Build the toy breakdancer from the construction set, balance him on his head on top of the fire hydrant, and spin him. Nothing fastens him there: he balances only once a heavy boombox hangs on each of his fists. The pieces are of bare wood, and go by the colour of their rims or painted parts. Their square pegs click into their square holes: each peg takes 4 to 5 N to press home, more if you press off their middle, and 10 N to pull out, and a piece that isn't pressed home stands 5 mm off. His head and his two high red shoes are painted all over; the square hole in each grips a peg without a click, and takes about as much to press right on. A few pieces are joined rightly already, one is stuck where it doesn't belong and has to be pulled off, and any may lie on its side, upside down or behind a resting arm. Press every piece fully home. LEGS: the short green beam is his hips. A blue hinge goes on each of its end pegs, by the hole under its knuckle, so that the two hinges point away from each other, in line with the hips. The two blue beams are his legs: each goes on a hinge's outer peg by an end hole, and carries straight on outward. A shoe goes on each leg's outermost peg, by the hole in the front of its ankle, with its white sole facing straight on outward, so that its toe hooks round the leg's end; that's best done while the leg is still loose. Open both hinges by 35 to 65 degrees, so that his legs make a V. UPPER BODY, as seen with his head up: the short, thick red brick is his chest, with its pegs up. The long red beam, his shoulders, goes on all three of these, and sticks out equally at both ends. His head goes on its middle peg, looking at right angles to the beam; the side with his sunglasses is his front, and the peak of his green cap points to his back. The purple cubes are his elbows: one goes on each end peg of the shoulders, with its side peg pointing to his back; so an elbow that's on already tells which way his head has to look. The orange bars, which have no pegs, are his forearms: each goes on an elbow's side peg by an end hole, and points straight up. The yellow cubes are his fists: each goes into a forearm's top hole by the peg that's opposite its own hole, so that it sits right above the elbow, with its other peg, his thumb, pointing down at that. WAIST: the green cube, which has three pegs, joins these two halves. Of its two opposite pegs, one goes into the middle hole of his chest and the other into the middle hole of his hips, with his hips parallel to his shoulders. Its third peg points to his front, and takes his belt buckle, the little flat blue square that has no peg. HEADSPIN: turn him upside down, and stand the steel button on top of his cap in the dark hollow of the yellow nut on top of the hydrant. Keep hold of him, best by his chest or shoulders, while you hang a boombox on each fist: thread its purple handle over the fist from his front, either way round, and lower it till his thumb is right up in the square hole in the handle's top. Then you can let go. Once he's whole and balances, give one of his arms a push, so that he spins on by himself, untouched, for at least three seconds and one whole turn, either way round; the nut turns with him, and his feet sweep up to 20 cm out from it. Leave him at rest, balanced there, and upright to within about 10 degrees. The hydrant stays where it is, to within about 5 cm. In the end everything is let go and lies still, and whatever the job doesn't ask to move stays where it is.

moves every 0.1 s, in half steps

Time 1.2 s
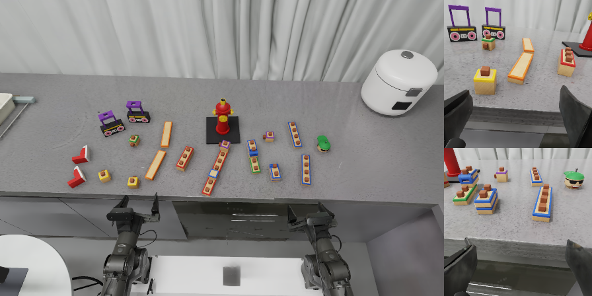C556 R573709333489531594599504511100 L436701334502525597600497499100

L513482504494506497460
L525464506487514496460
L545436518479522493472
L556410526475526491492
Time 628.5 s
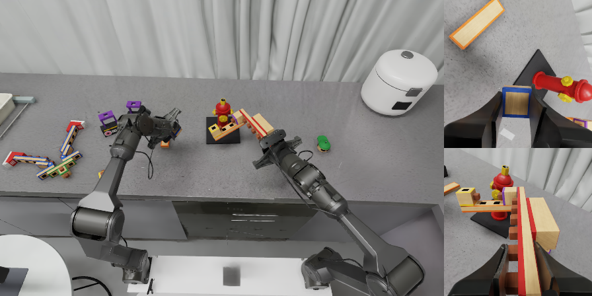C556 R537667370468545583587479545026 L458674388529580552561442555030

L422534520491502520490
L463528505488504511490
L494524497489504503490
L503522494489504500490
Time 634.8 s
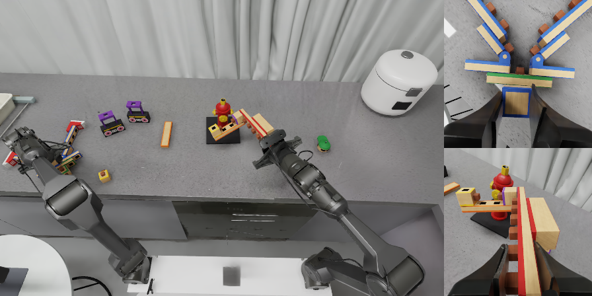C556 R537667370468545583587479545026 L354694364480596520573501569030

L504510493496500496490
L503506494
L501504496
L501504496
L501504496
L501504496
L501504496
L503504497
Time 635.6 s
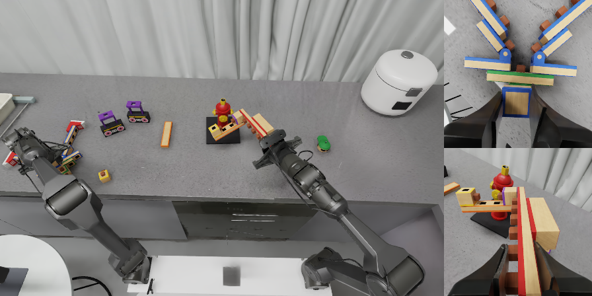C556 R537667370468545583587479545026 L354695363481596519572500569030

L503502497
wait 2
L503508500499502499490
L504512501497502497490
L506516503
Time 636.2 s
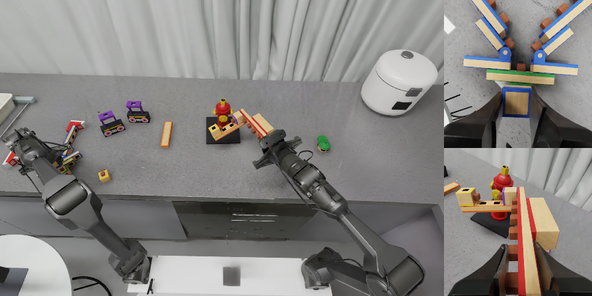C556 R537667370468545583587479545026 L354696363482597518573500569030

L506520503496502496490
L507516504496502496490
L507514504
L506508503
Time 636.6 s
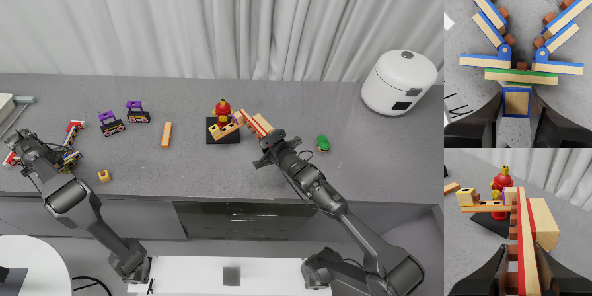C556 R537667370468545583587479545026 L354698363484597517573500569030

L506504503
L504502504
L504502504
L506502506
L504500504
L504500504
L504500504
L504500504
L504500504
L504500504
L504500504
L504500504
L503500503
hold
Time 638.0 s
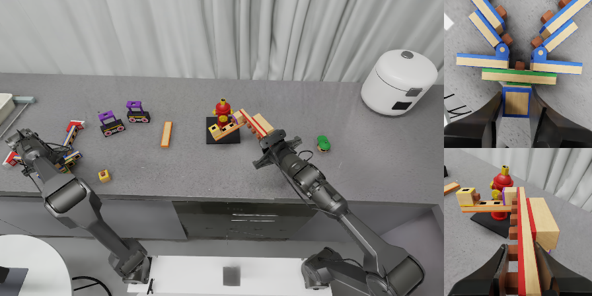C556 R537667370468545583587479545026 L355699364484597517573500568030

hold
hold
L503500500
L504500501
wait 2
L501502499
hold
L500504500499500499490
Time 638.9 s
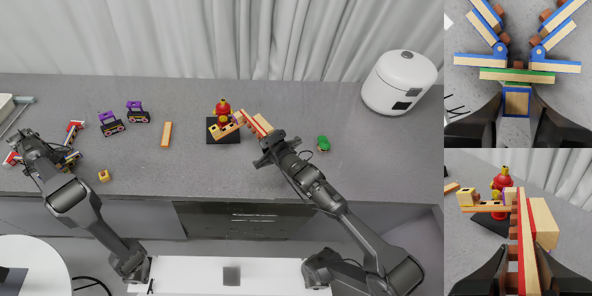C556 R537667370468545583587479545026 L355699364485597516573500568030

L500506500
L500510500
L499510501499500499490
L499510501
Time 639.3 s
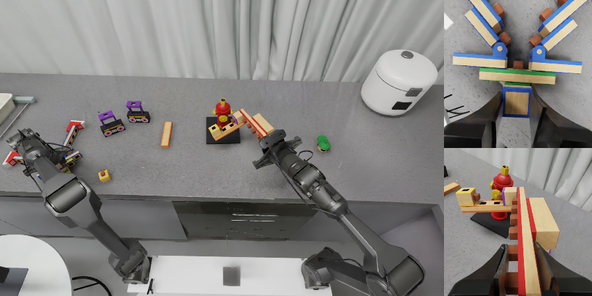C556 R537667370468545583587479545026 L355700364485598516573500568030

L500508500
L500508500
hold
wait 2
L501512499499500496490
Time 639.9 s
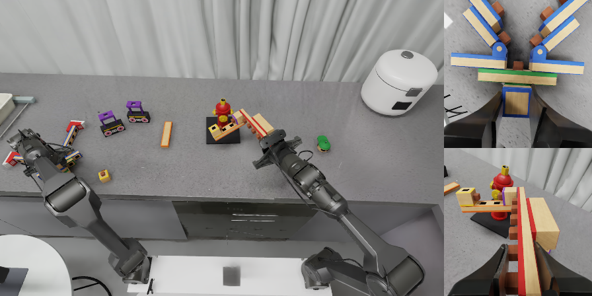C556 R537667370468545583587479545026 L355701364485598515573500568030

L503524497496500493490
L504532493492500491490
L507540490490500490490
L507538490492500489490
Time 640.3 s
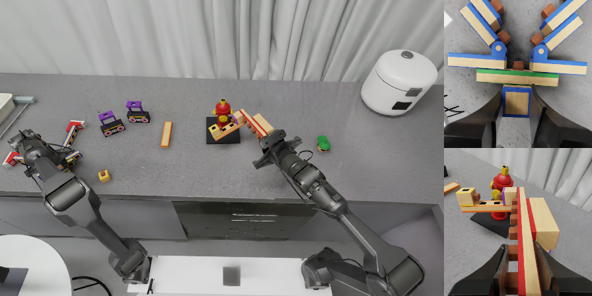C556 R537667370468545583587479545026 L355702364486598515573500568030

L509540489490500487490
L510546487489500486490
L512548486489498486490
L513554485488498484490
L513554485488498484490
L514558483486498483490
L516564482485500481490
L514562483486500483490
L514562483486498483490
L514562483486498483490
L514562483486498483490
L514562483486500483490
L516562482485500481490
L516562482485498481490
L514562483486498483490
L514562483486498483490
L514562483486498483490
L510544487490500487490
L506526492494500491490
L503516494497500494490
L501504499500498497490
L501502499500500497525
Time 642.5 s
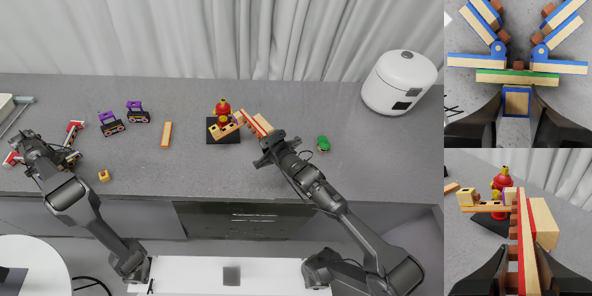C556 R537667370468545583587479545026 L355702364486598514574500568032

L500498500501498499525
L500498500501498499520
hold
hold
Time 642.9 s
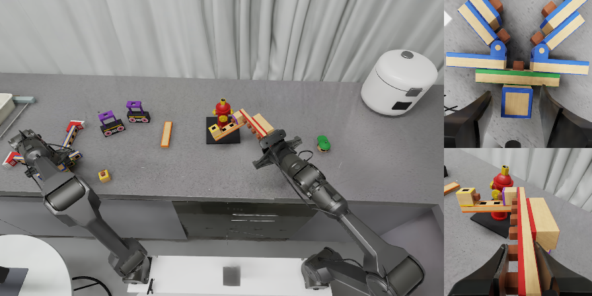C556 R537667370468545583587479545026 L355703364487598514574500568054

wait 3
R506492506501498499490 L503484497506496500500
R514486512504498499490 L506470494511490503500
R506474509512492486490 L512448489518482505500
R490462504519484479490 L513432482524476505500
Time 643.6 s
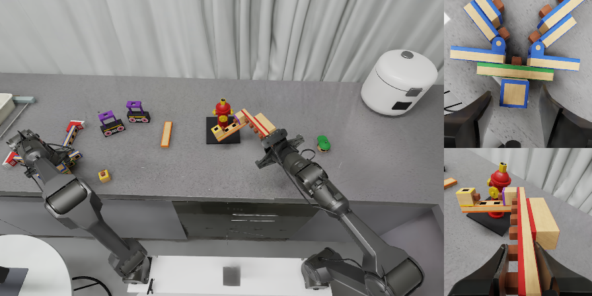C556 R539667371468545583585474546026 L357698363486597518570497571054

R480456500525480471490 L515426480528472506500
R476460498526478467490 L515428480530470508500
R475464497525478465490 L516432482531470506500
R476464495526478464490 L517434483531472506500
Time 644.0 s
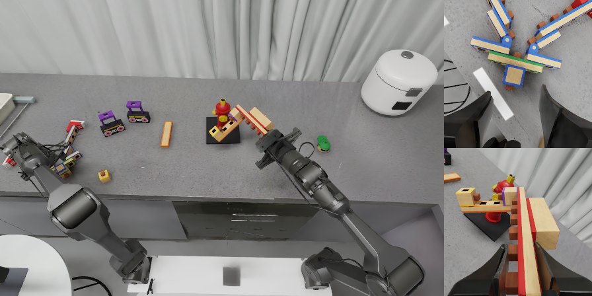C556 R536662371466540585572454551026 L361686358479593529559488580054

R476466495526480464490 L520436486531474503500
R475470497525480462490 L523438489532474502500
R476472498525480462490 L533440499535476502500
R475476497523480461490 L541444508537478501500
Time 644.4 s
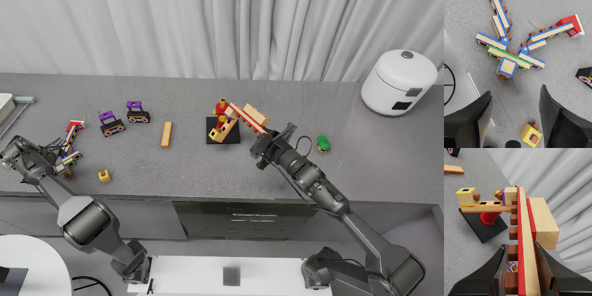C556 R533657370464536586555434551026 L367675355474588541548476584054

R473484498522480462490 L555448522538482496500
R472490499521480461490 L566454534541486494500
R469496499521482461490 L577460542540492489500
R469496499522480459490 L583464548540494487500
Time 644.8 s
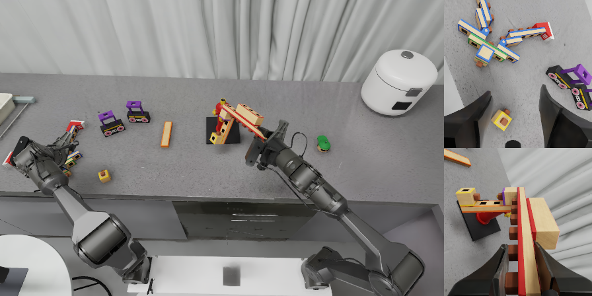C556 R529656369461534586534419548026 L379668356474580554541458581054

R469496499522480459490 L585468548538496485500
R469496499522480459490 L585470545539498482500
R468494498523482461490 L584472541539498479500
R466494497523480461490 L584472538537500478500
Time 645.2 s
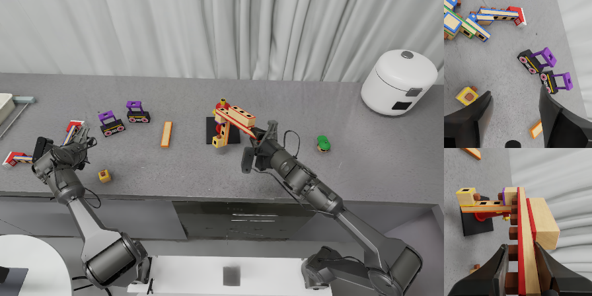C556 R525656369459533585510409540026 L396663360481571568536441572054

R466494497525480462490 L583474534536500474500
R468494495525480462490 L581474530534500472500
R468494495525482462490 L579476524533500471500
R468496495525482459490 L577476520532500469500
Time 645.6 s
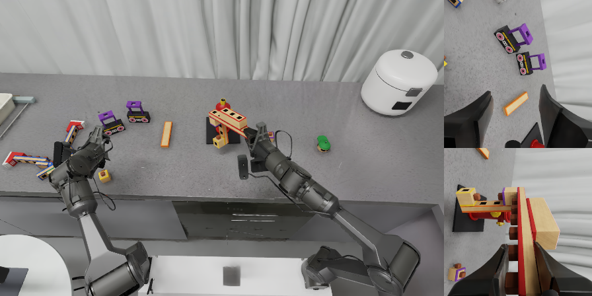C556 R520655368455531584488405528026 L411660360491561579528426561054

R468496495525482459490 L575478517530502468500
R469494494526482461490 L573480515528502465500
R470494492526482461490 L575484517525506465500
R470494492528482459490 L576486516520508464500
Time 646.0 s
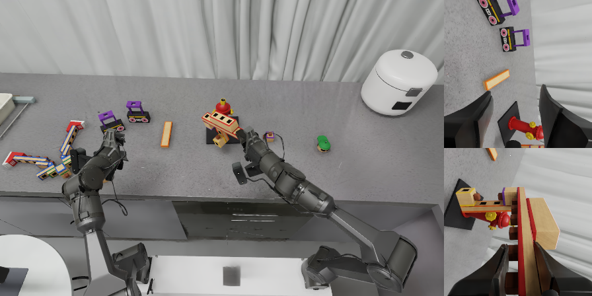C556 R515655366452529583466407513026 L426658359504552585518415550054

R469498494528484459490 L577492517518510464500
R469500494528484459490 L579494516513512462500
R469504491526484461490 L579498516509514463500
R469508491526484458490 L580502514506516463500
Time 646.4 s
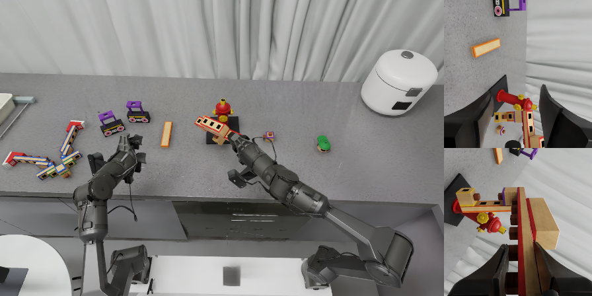C556 R510655364448528580448415496026 L440659357522545586508411545054

R470514490526484458490 L582504510504518463500
R472520491526484458490 L582506507502518465500
R472524491526484458490 L581504503499518465500
R473530490525484457490 L581504500496518465500
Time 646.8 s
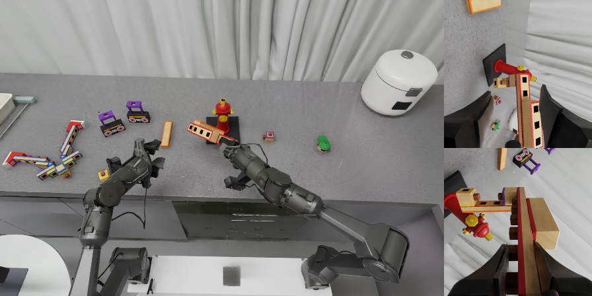C556 R503657362443527577435427478026 L455661354541541582499411545054

R475534488525484457490 L578506494494518465500
R476534487526484455490 L577508490492516466500
R482530490525488459490 L565508493491514470500
R486526494523490464490 L557506495491510473500
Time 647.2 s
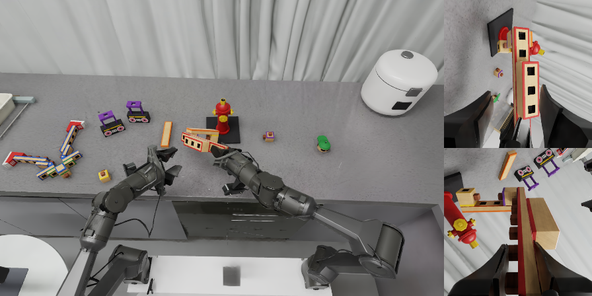C556 R497662358438529573427444461026 L467662348557537574493413549054

R493522498519494471490 L544510514489506480500
R497518500515498475490 L536514526488504487500
R504516501513500479490 L525516537489500491500
R508512506510504482490 L520516541490498496500
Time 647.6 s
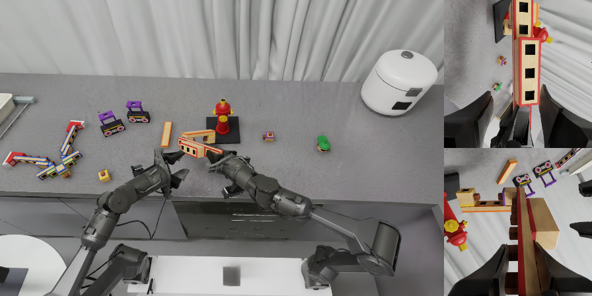C556 R494664356436530571426452453026 L472664347562537569491416553054

R513510507510506485490 L515510541493496496500
R514508509509506486490 L512506538494496497500
R515506510506508489490 L506502535497494497500
R517506512506508489490 L504500533497494497500
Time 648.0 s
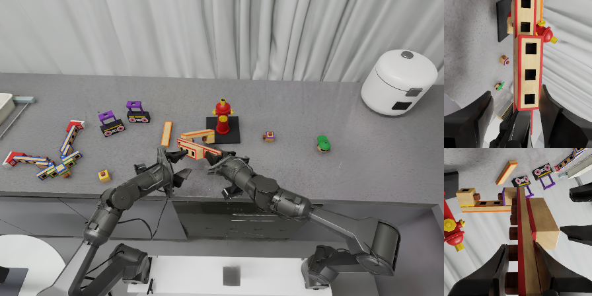C556 R494664356435531570425455451026 L474665348563538568492417555054

R517506512504510490490 L504500533499494496500
R517506512503510492490 L504500533499494496500
R518506513503510492490 L502502531497494497500
R518506513504510493490 L502502531497494497500
R518506513504510493490 L502502531499494496500
R517506512503510492490 L504502533499494496500
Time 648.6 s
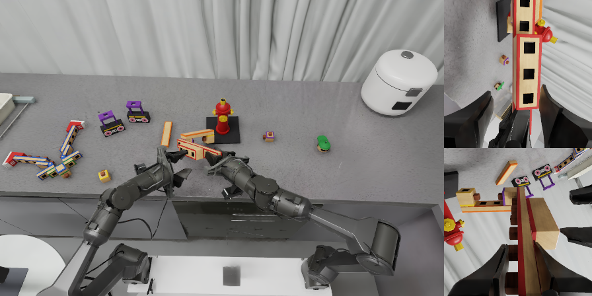C556 R493664356435530570425456450026 L474664348563538568491417555054

R517504512503510492490 L504502533497494497500
R518504513504510490490 L501502533497494497500
R518504513504510493490 L502502531497494497500
R518504513504510493490 L502502531499494499500
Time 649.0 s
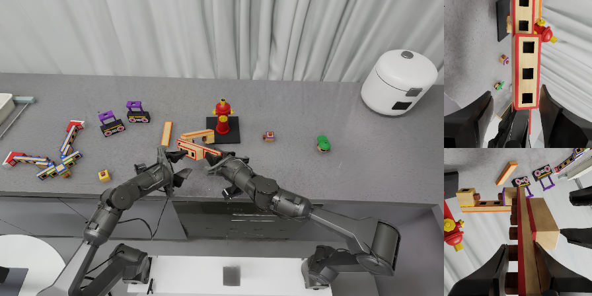C556 R493664356435531570425456450026 L474664348563538568491417555054

R518504513504510493490 L502502531497494497500
R518504513503510492490 L502502531497494497500
R518504513503510492490 L502502531499494496500
R518504513503510492490 L502502531497494497500
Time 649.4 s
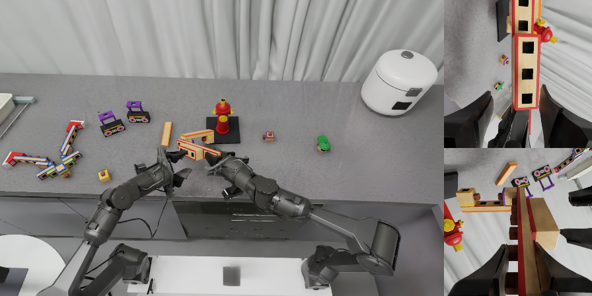C556 R493665355435531570425456450026 L474664348563538568491417555054

R518504513504510493490 L502502531497494497500
R518502513504510493490 L502502531497494497500
R518504513503512494490 L502502531497494497500
R518504513503512492490 L502502531497494497500
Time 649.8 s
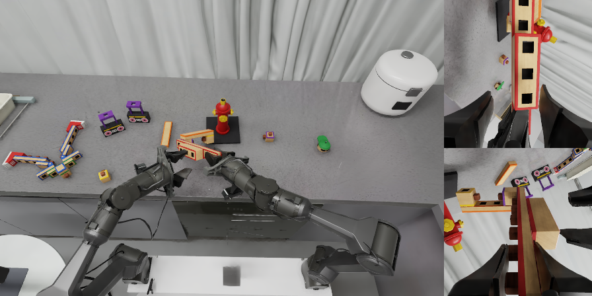C556 R493664355435530569426456450026 L474664348563538568491417555054

R518504513503512492490 L502502531497494497500
R521504516504512490490 L501502527500494497500
R521504516503512492490 L500500517
R521504516504512493490 L501500507
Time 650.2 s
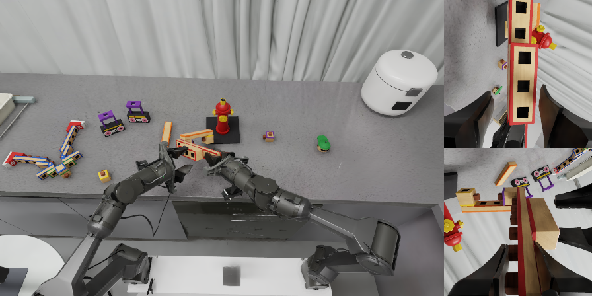C556 R493665355435531569426456449026 L474666352561539569490418556054

R521502516504512493490
R520508515503512492490
R520516515502512490490
R520516515502512490490
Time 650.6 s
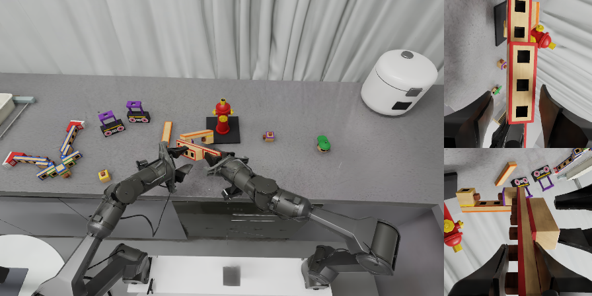C556 R493665355435531569426456450026 L474666352561539569489417556054

R521514516502512490490
R521510516502512490490
R520508515503512492490
R521508513503512492490
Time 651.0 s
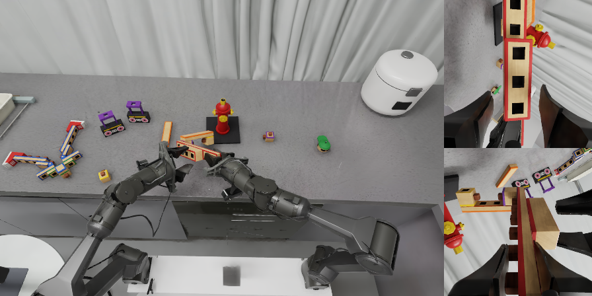C556 R493666355435532569425456450026 L474665352561538569489417555054

R521506513503512492490
R521506516503512492490
R521506516503512492490
R522506515503512492490
R521506513503512492490
R521506513503512492490
R522506515503512492490 L510502504494500503500
R522506515503512492490 L518502510489502508500
R522506515503512492490 L524500513487500512500
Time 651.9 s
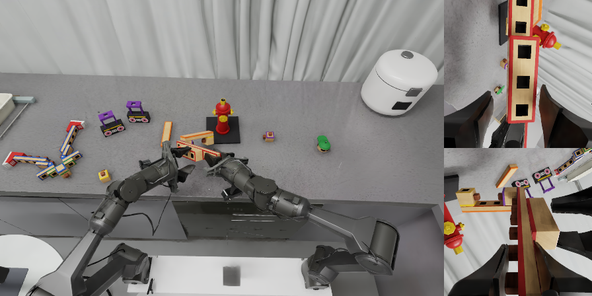C556 R493666355435532569425456450026 L477667353561543567491420559054

R521506513503512492490 L522498515488500514500
R521506513503512492490 L518504516491500511500
R522506515503512492490 L515506519494500508500
R521506516503512492490 L512504519497502508500
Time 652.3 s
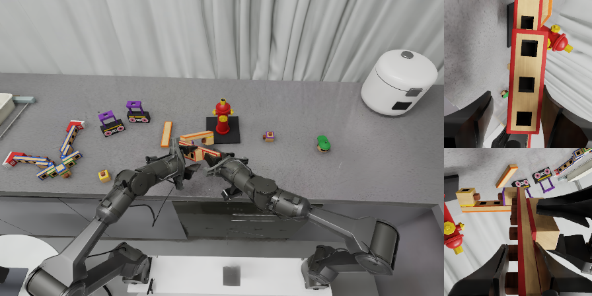C556 R493666355435532569425456450026 L480669355559550563495425565054

R522506515503512492490 L507498513
R521506513503512492490 L503496511
R521506513503512492490 L503496511501500504500
R522506515503512492490 L504494513
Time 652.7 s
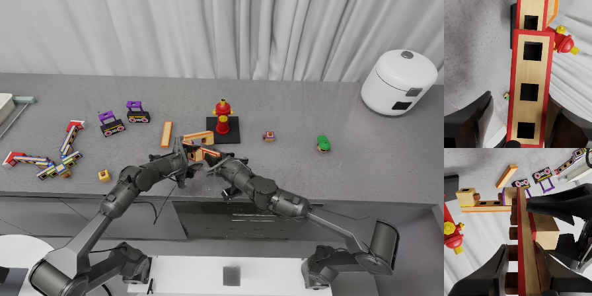C556 R493666355435532569425456450026 L482671357559553561497426567054

R521506516503512492490 L504494513503500503500
R522506515503512492490 L504494513503502503500
R521506513503512492490 L501490510
R521506513503512492490 L500486506506502503500
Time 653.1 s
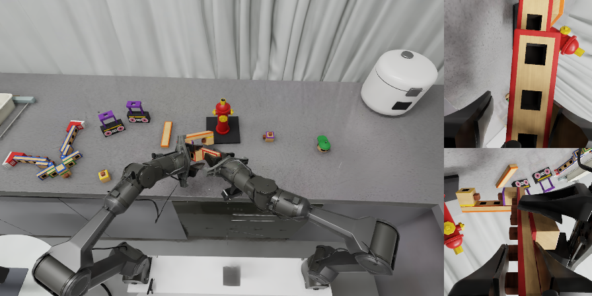C556 R493666355435532569425456450026 L483672358559555560498428569054

R522506515503512492490 L496484504506500503500
R522506515503512492490 L496484504506500503500
R521506516503512492490 L494486503506500503500
R521506513503512492490 L496486501506500503500
